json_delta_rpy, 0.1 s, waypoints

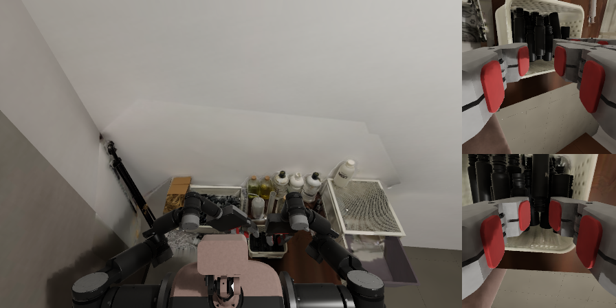R 323 -227 91, 0 4 -100, 0 -100 -4, 30. L 326 -106 172, 1 -56 -83, -2 -83 56, 40. Camera -126 -27 1223, 69 2 -73, 0 -100 -2

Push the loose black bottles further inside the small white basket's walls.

{"right": {"position": {"x": -0.4, "y": -0.7, "z": -1.3}, "rotation": {"roll": 0.2, "pitch": 0.7, "yaw": 0.2}, "grip": 0.31}, "left": {"rotation": {"roll": 0.0, "pitch": 0.3, "yaw": 0.1}, "grip": 0.36}}
